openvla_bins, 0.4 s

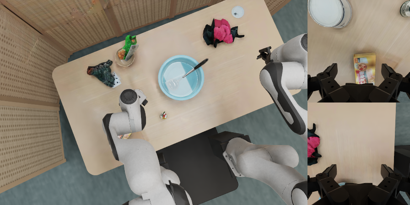R 502 -162 1020, 2 7 100, 31 95 -8, 85. L -122 62 1201, -7 26 96, 76 64 -12, 85. Camera 1329, -1 -7 -100

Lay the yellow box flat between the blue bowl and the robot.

128 128 128 128 128 128 255 115 161 142 118 116 124 254
